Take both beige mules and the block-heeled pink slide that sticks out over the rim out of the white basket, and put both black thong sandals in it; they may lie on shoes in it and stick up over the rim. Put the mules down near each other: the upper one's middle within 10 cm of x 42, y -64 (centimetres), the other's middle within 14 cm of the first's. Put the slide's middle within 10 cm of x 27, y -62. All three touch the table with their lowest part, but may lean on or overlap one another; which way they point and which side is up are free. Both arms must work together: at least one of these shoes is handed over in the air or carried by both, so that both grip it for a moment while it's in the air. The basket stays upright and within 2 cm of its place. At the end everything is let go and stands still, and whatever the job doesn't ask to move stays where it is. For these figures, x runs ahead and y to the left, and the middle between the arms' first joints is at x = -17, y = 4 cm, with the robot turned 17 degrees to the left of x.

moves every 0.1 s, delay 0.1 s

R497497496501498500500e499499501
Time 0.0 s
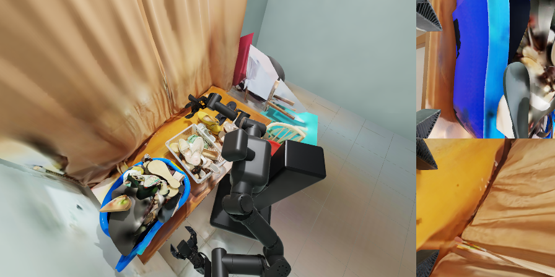C558 R445773488420560495493498600108e566744446 L455772257438558553565499576108e579727233

R489489486502493502500e497495505
R478477470504486503500e495489510
R473469455506480504500e493484514
R472465442508475504500e492479517
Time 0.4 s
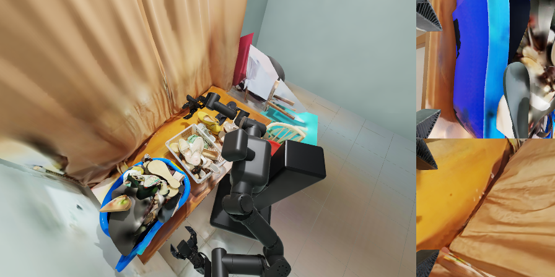C558 R437766476420557484475493597108e564740449 L455772257438558553565499576108e579727233

R479469433509471503500e492475519
R489473427509468502500e494471520
R503482426509467500500e496468520
R518492431509467497500e499466519
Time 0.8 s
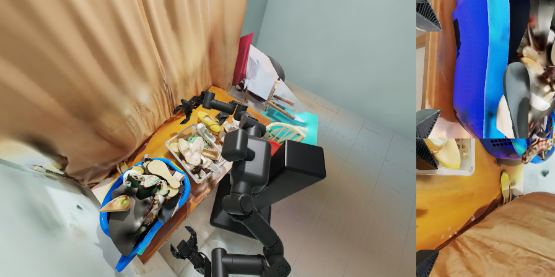C558 R433754446431558456436481575108e562729456 L455772257438558553565499576108e579727233

R532501439508468495500e502464518
R543507451507471493500e506464516
R552511463505473491500e509465514
R557512474503476491500e512467511
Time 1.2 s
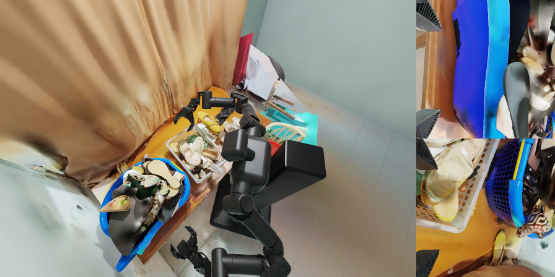C558 R450756424462567437409484538108e564716463 L455772257438558553565499576108e579727233

R558512485503480491500e515470509
R556510491501483491500e515474507
R551507495500487492500e515478504
R542506499500491493500e514483503
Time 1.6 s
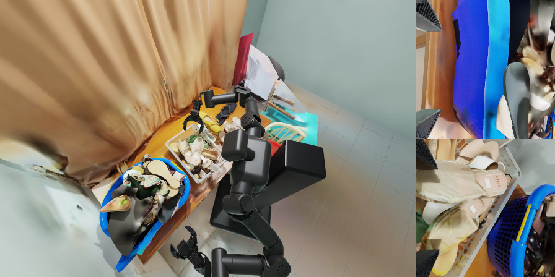C558 R473760419487571431401495514108e569705466 L455772257438558553565499576108e579727233

R532503500499493495500e510488502
R519501500499496497500e506493501
R507501501e503497500
R502500500
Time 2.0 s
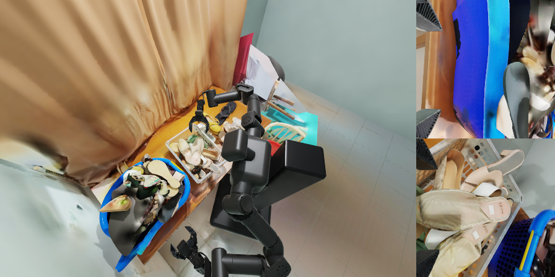C558 R482761419495571430400500507108e572701466 L455772257438558553565499576108e579727233

hold
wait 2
R501507494
R501514488
R501523480
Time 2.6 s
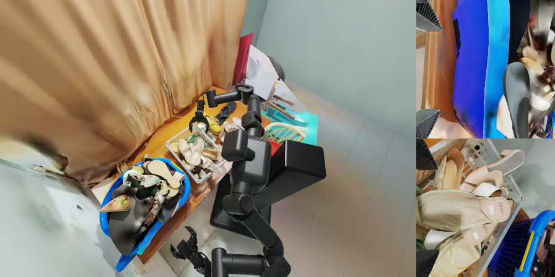C558 R482763417494571430400499507108e572702466 L455772257438558553565499576108e579727233

R501528476
R502529474
R501528474500501499500
R501525475
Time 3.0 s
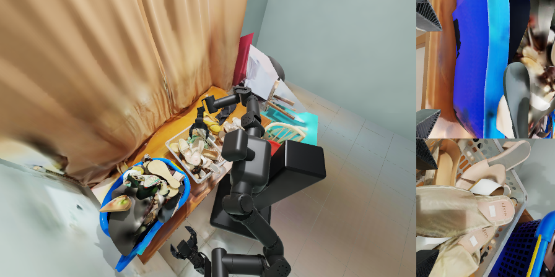C558 R481774408493571430400499509108e570706466 L455772257438558553565499576108e579727233

R501523476
R500519481
R501515484
R501510489
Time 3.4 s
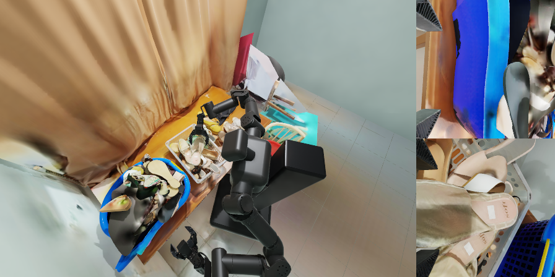C558 R481781401494571430400500509108e568710465 L455772257438558553565499576108e579727233

R501507492
R500505496
R500503497
R500503498500500500460
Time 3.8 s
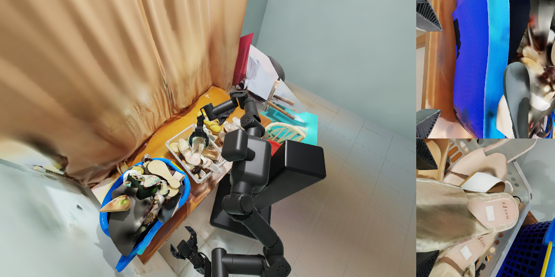C558 R481782399494571430400500508108e567711464 L455772257438558553565499576108e579727233

R500503498500500500460
R501502499500500500460
R502503498500500499460
R502495498500500499460
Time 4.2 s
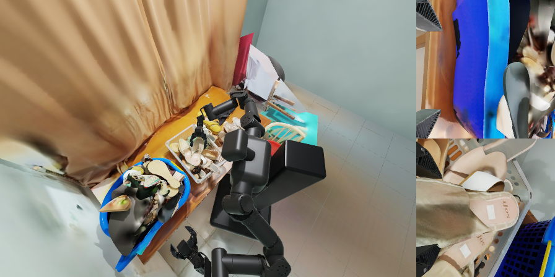C558 R480782399493571430400499508089e567711465 L455772257438558553565499576108e579727233

R502487499500500499460
R502474501500499500460
R498464505
R497458509
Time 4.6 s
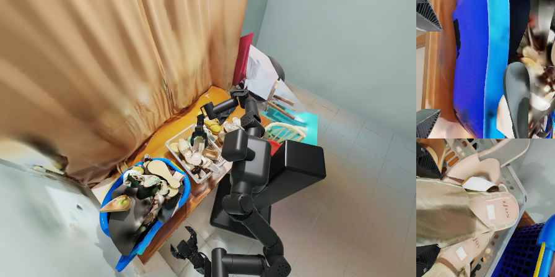C558 R482775399496571430400501508089e568708465 L455772257438558553565499576108e579727233

R498457512
R498462512
R498467511
R499481506
